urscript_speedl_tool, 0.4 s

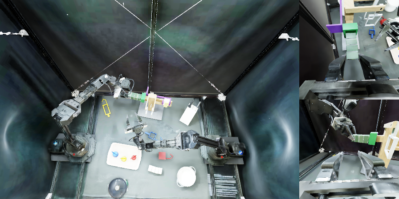R -91 1067 400, -33 -12 94, 94 6 34, 48. L -106 1044 539, 67 73 -17, -24 -1 -97, 36. Camera 1227, 3 90 44, 100 -3 0

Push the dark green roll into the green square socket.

speedl(in_tool([0.000, 0.000, 0.000, 0.00, 0.00, 0.01]), a=5) # right
rq_move(59) # right
speedl(in_tool([0.004, 0.000, -0.005, -0.01, 0.00, -0.01]), a=5) # left
rq_move(114) # left
